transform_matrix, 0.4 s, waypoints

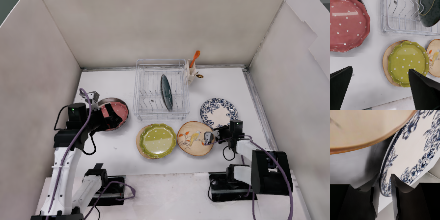R 278 -327 23, 65 15 -75, 73 17 66, 19. L 236 242 234, 73 -31 -61, -7 -92 39, 90. Camera -163 12 968, 52 -1 -86, -3 -100 -1
right matrix: -0.227 0.730 0.645 0.278 0.974 0.168 0.152 -0.327 0.003 0.663 -0.749 0.023; gripper: 0.019
left matrix: 0.681 -0.069 0.729 0.236 0.242 -0.919 -0.313 0.242 0.691 0.389 -0.609 0.234; gripper: 0.090

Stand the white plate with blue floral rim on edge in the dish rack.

right matrix: -0.229 0.722 0.653 0.281 0.973 0.170 0.153 -0.327 -0.001 0.671 -0.742 0.030; gripper: 0.000
left matrix: 0.681 -0.070 0.729 0.236 0.241 -0.919 -0.313 0.242 0.692 0.389 -0.608 0.234
